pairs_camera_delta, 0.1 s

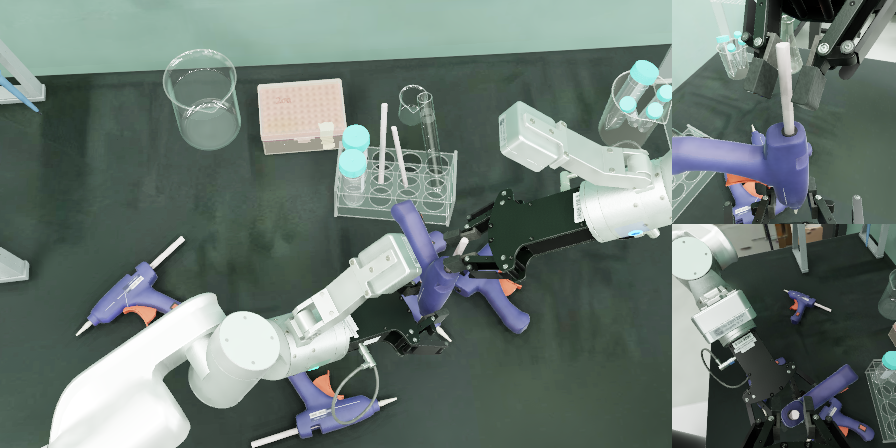R 119 25 871, -80 26 55, 8 -85 53, 22. L 98 85 971, 76 -15 63, 48 78 -39, 30. Camera 1071, 0 -44 -90

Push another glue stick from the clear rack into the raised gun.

R: position x=+8 y=-5 z=-9 rotation rx=-0.1 ry=-0.1 rz=-0.1 grip=+23 | L: grip=-30
